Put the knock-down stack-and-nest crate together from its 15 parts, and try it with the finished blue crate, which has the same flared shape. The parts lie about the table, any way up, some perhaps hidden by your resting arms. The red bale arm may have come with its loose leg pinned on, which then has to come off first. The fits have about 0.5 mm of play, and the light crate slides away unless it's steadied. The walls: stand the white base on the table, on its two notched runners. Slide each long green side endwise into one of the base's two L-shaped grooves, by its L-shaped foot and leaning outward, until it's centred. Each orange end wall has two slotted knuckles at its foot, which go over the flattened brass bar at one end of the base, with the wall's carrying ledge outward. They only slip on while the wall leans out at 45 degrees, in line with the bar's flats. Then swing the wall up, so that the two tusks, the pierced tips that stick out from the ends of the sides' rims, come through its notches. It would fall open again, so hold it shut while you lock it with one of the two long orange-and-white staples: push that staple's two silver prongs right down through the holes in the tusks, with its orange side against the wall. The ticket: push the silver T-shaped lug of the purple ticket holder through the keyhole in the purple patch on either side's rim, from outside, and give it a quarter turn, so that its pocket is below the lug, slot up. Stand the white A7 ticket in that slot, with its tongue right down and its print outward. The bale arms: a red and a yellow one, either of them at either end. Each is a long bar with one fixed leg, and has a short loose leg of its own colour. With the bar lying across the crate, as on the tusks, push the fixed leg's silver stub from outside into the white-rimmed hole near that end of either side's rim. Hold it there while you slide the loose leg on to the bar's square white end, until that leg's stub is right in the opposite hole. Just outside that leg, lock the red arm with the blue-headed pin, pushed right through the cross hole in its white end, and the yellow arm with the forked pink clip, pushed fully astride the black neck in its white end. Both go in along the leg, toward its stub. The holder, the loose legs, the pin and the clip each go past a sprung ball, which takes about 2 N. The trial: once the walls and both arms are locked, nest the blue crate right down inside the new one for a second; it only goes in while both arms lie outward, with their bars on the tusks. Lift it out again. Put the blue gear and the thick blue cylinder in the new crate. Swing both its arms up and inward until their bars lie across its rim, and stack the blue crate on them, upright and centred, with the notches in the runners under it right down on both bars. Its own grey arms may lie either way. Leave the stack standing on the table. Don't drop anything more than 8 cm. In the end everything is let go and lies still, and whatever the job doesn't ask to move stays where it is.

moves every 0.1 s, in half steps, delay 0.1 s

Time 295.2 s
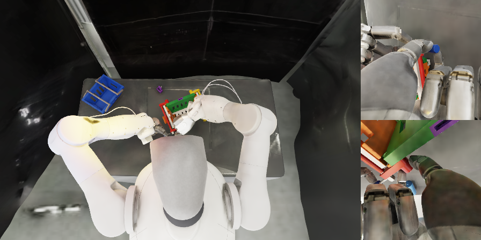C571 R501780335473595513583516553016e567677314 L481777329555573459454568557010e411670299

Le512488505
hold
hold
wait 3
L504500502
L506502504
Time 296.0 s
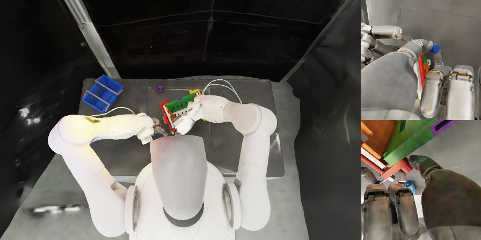C571 R501780335473595513583516553016e567677314 L481777329556572459454568557010e412668300

L506502502
L508500502e527482512
L506500502e529478512
L506500502
L506500504
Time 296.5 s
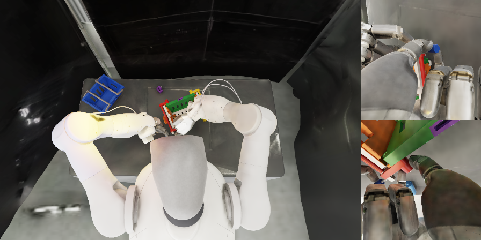C571 R501780335473595513583516553016e567677314 L483777329556572459454568557010e417666302

L506498504
L508498504e520488507
L510500505e526486508
L510498505
R496500500 L510498507
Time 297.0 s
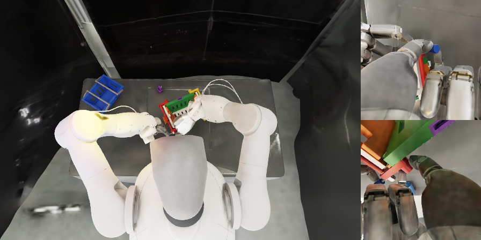C571 R501780335474596513583515553016e567677314 L483778330555572459453568556010e419665303

L512498507
L510496505
L508496502
L510496505e520490505
L510496505e520490505
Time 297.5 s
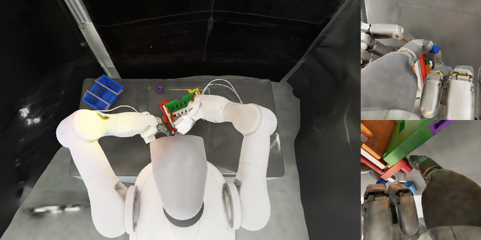C571 R501780336473595513584516553016e567677314 L485778330556572459453568556010e421665303

L508496504
L506496502
L504496502
L504496502
L504496502
L504498502
L504498502
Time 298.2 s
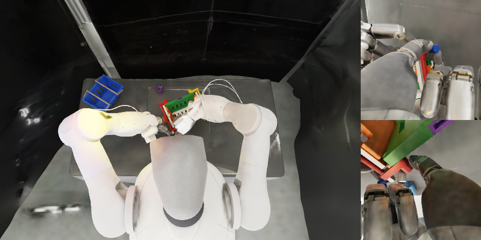C571 R501780336473595513584516553016e567677314 L485778331556572459454568557010e423664304

hold
L498498500
L496498498
L494498498
L494500498
L494500498
L492500498
L492500496
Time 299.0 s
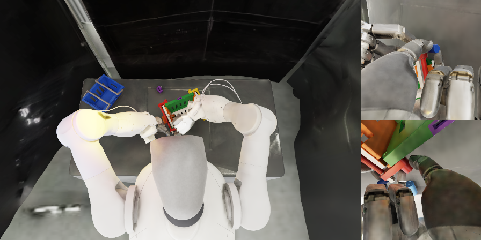C571 R500779336472595513583517552016e567677314 L484777330556572459454568557010e422663303

L492500496e506492500
L492500498e508490500
L492500498
L492500496
L494500498
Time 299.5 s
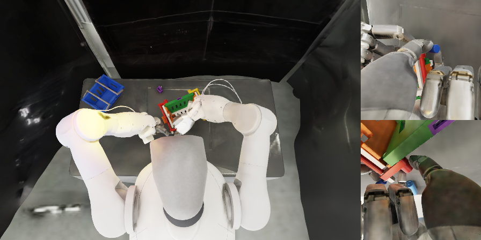C571 R500779335472595513583517553016e567677314 L483777329556572459454568557010e422662303

L494498498
L494498498
hold
L496502498
L496502498
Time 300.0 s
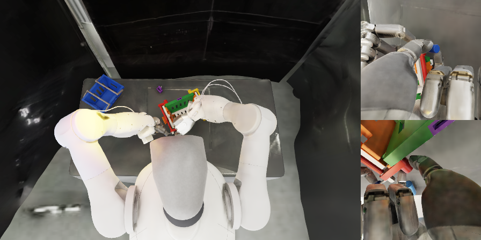C571 R501780335473595513583516553016e567677314 L482776330556572460454568557010e422661302

L496502498
hold
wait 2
L500500500502496500493
L502500498506494498493
L502500498508494498493
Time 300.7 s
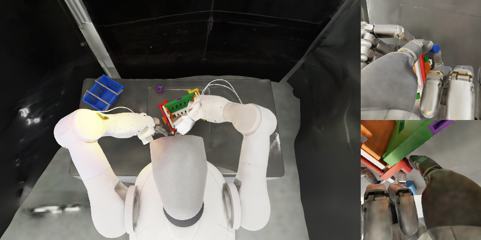C571 R501780335473595513583516553016e567677314 L482776329557573462453567558010e421661302

L502498500508492498493
L502498500506496500493
L504500502
L506502502
L504502502
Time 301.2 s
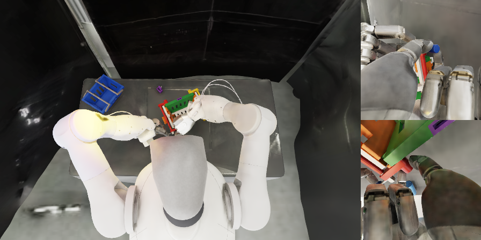C571 R501780335473595513583516553016e567677314 L483776329558574466452565559010e421661302

L504500502
L504500502
hold
hold
hold
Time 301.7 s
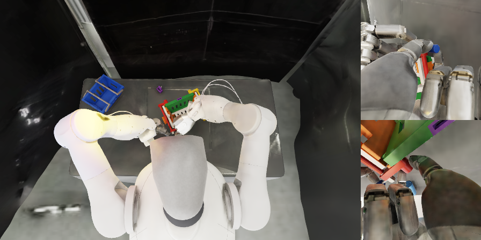C571 R501780335473595513583516553016e567677314 L484776330558574466452565559010e421662302

hold
L504502502
L506502502
L504502502
L506502502
L506502502
L504500502
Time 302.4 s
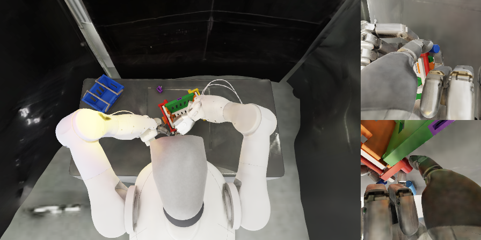C571 R501780335473595513583516553016e567677314 L485777330558574467452565559010e422662303

L506500502
L506502502
L504502502
hold
hold
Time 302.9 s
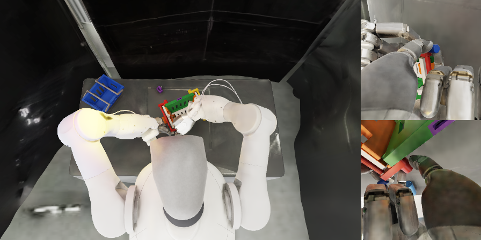C571 R501780335473595513583516553016e567677314 L486777331558574467452565559010e423663303

hold
hold
L500500500500498500514
L500500500500498500510
L500500500500500500505
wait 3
L502500500500500498523
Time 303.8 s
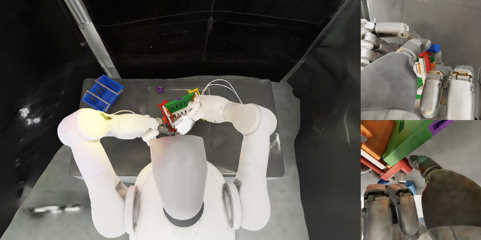C571 R501780335473595513583516553016e567677314 L486777331558574467451565559016e423663303

L502500500500500498523
L500500500500500500510
hold
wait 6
R500500500500500500514
R500500500500500500509
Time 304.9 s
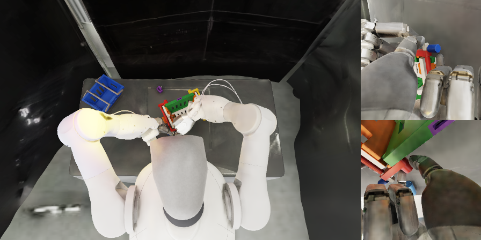C571 R501780335473595513583516553016e567677314 L486777331559574467451565559036e423663303

R500500500500500500506
hold
hold
hold
R500500500500500500515
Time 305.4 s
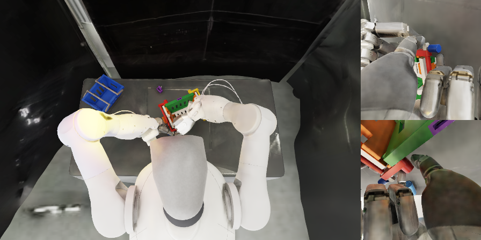C571 R501780335473595513583516553021e567677314 L486777331559574467451565559036e423663303

R500500500500500500515
R500500500500500500508
hold
hold
hold
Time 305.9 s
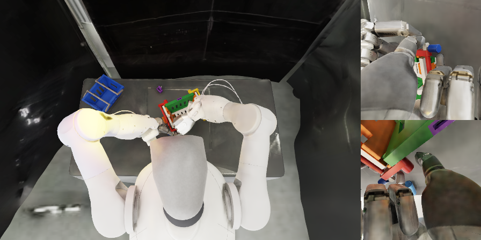C571 R501780335473595513583516553035e568677314 L486777331559574467451565559036e422662303

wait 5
R509496487 L488490499
R518492475 L474480496
R526490471500502502500 L466472502
R532488470500504502500 L464466506502500500500
R541486492500516508500 L468464530512498503505
R545486513499526512500 L475464553518496503505
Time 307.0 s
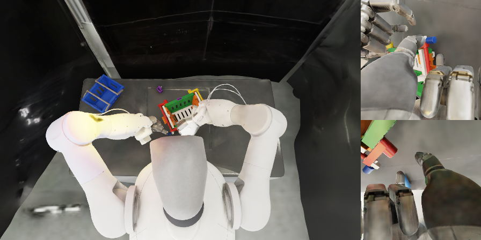C571 R508777329470594514585520548035e578675310 L478770333558576470451562561038e418657299

R558486534497536518505 L479468577524494505505
R569482550496546526505e609536454 L480472597532492506500
R577482557494552528505e614548441 L482484605536492506506
R581484559494554528500 L481494609536492508505
R578482561494554530500 L481500609534492508506
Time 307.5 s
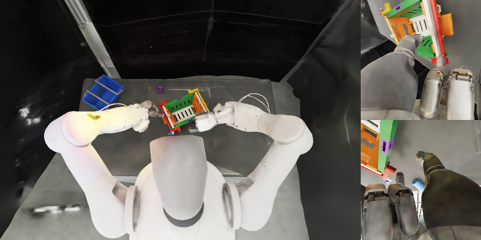C571 R526772342458587526591542508040e601681299 L472763360554584498442539572045e419657299

R579482559494554530500 L481502609536492506500e511544525
R579482559494554528500e562546438 L484508601534492506500e511550525
R579482559494554528500e554548437 L484512593530492506500
R581486557494556530500 L489530576524494505500
R579484559494554530500 L490550560520496503500
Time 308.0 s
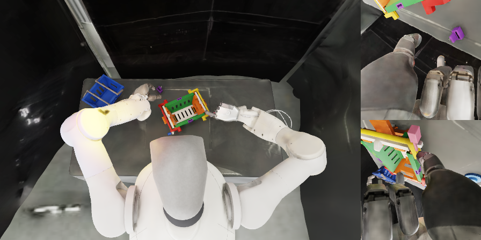C571 R546766359453575546567564462040e615690285 L467766387548583528435512575049e425671306

R575484557494552528500 L493574554518496503500
R571484552494550526500e518528465 L493592550516496505500
R558486542495538522500e516528469 L496584536512498503500
R548494531495530516500 L498570528510498501500
R529496522497520510500 L499546520506498500500
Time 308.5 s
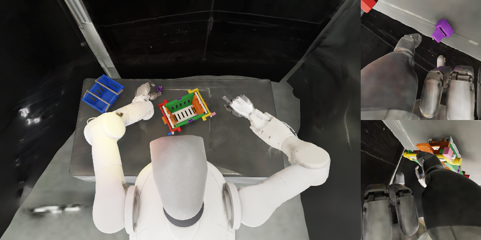C571 R563762372459568561530573439040e619696278 L465786401545579542433499574049e432692310

R517498513500512506500 L500530508502500502500
R511498509500508504500 L500516508504500500500
R510498505500506502500e505514488 L502514504
R506500502e505514488 L500506502
R502506498
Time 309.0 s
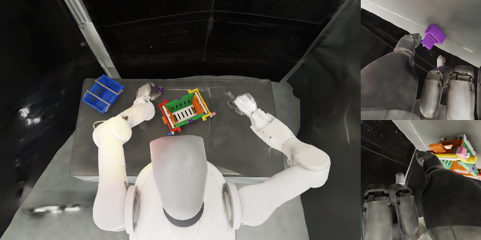C571 R566761375462566564522574437040e620697276 L465790402545578544432497574049e435701309

hold
hold
L504508502
L506514504
L506516504
L504514504
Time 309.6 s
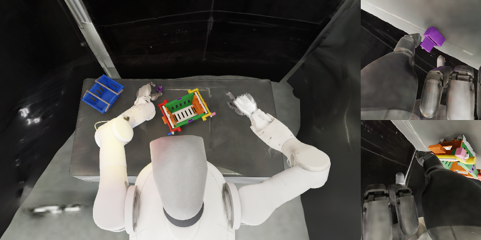C571 R566761375462567564522574436040e620698276 L465792403545578544432497574049e437704309

L504512502
L504510502
L504510504
L504510502
L504508502
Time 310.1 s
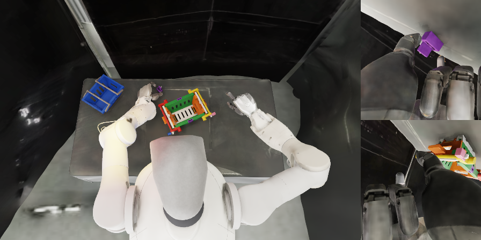C571 R566761374462567564522574436040e620698276 L466795404545578544432497574049e439707308

L504506502
L504506502
L504506502
L504508502
L504508502
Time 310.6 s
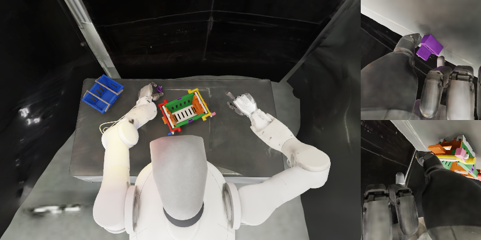C571 R566761374462567564522574436040e620698276 L467797405545578544432497574049e441710308

L504506500
L504506502
L504506502
L504508502
L504506502
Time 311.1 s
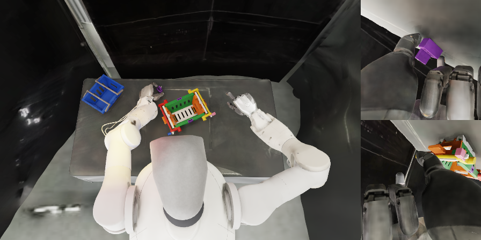C571 R566761374462567564522574436040e620698276 L467798406545578544432497574049e442713307

L504504500
hold
Le492504498
Le490504497
L496502498
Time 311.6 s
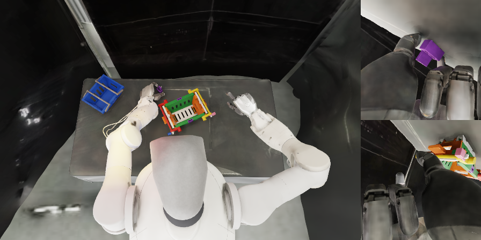C571 R566761374462567564522574436040e620698276 L468799406545578544432498574049e443715306

hold
hold
hold
hold
hold
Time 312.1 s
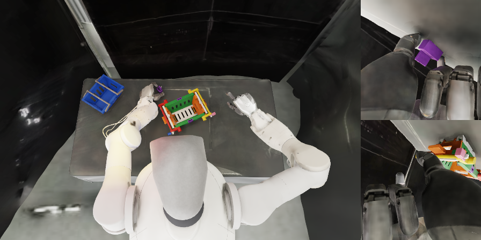C571 R566761374462567564522574436040e620698276 L468799406545578544432498574049e442715306

hold
L500500502500500500490
L500498502500500500490
L502498500500500500494
hold
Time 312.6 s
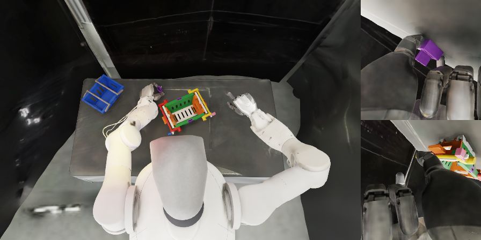C571 R566761374462567564522574436040e620698276 L468799406545578544432498574041e442715306

L500500502500500500461
L500500502500500500462
L500500500500500500469
L502500500500500500469
L502500500500500500469
L500488500
L500476500
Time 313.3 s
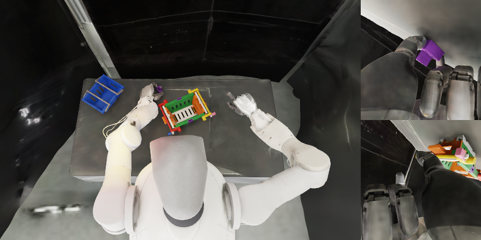C571 R566761374462567564522574436040e620698276 L469798405545578543433498574033e442713306

L498468504
L498478502
L498480502
L498474502
L498468504
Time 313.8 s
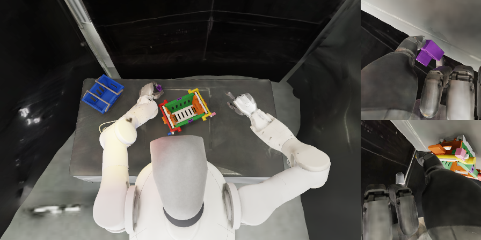C571 R566761374462567564522574436040e620698276 L468792406545578543432498574033e438707308

L498480504
L498492502
hold
hold
hold
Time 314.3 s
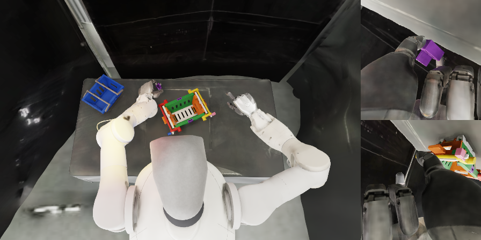C571 R566761374462567564522574436040e620698276 L468789406545578543432498574033e437703309

hold
L506486498502506504490
L510474493504512506490
L519452487509522511490
L527434482513530515490
L533416478517538517490
L538408472519542519490
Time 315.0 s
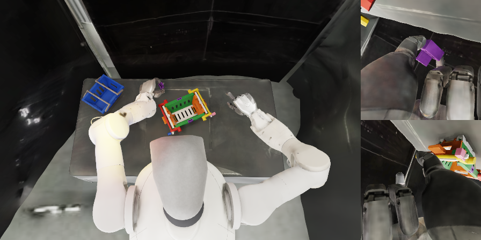C571 R566761374462567564522574436040e620698276 L474778402545580540450486585033e434691310

L538426470519542519490
L540448468517542519490
L543474458517548521490
L549488453519554523490e502482498
L549498449517552523490e504488498
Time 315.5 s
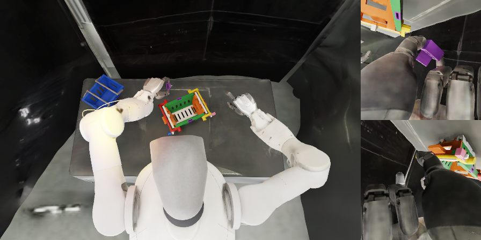C571 R566761374462567564522574436040e620698276 L487764390545583533502462593033e435675310

L547498449517552523490
L549500447519554523490
L551498447519554523490
L550500441516552527490e520480499
L550500437518552527490e518476497
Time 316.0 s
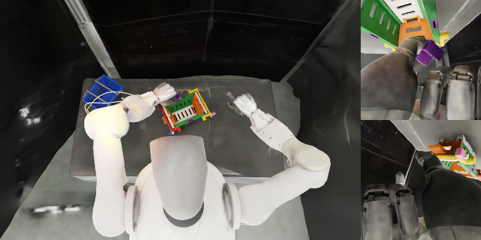C571 R566761374462567564522574436040e620698276 L500764374540588525555455570033e442669310

L548498427518548529490
L551498415520546533490
L551498411520546535490e561446482
L552500409520546535490e551450477
L545506421518540531490
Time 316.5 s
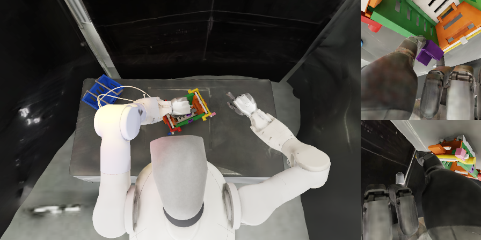C571 R566761374462567564522574436040e620698276 L512764354524593527589468533033e453660307

L540514428516534527490
L532540436517526523490e520506499
L525562443515520519490e495534518
L521582445513514515490
L521594443515512513490
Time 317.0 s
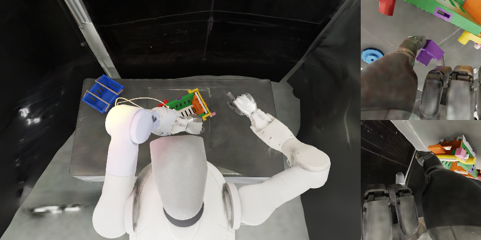C571 R566761374462567564522574436040e620698276 L521777335510592539599488503033e462661306

L517588449511510511490e490582525
L512578461509508511490e487580521
L507556478506504506490
L505540488
L500524498e475538509
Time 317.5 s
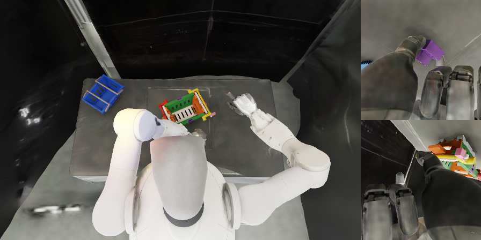C571 R566761374462567564522574436040e620698276 L524795326506589545600495496033e462677311

L500514498e461532508
L498506500
hold
hold
hold
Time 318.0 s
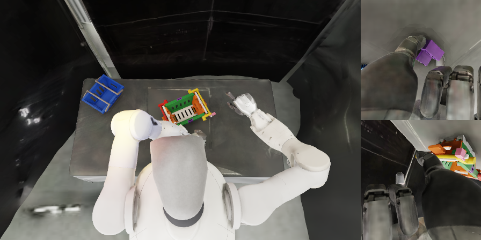C571 R566761374462567564522574436040e620698276 L524797326506589545600495496033e457683312

hold
L500498500500500500514
L500496500500500500510
L500496500500500500529e470516504
L500498500500500500523e462522504
L496502500500500500511
hold
